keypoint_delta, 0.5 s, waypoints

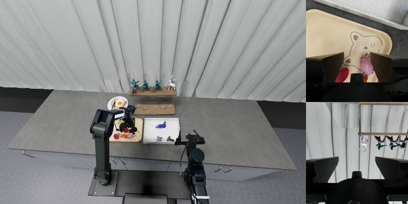R 209 711 347, -1 6 100, -100 1 -1, 84. L -153 910 469, 15 99 1, 28 -3 -96, 48. Camera 987, 0 77 63, 100 0 0

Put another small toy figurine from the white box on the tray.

R500500500 L632510541511495499529496494
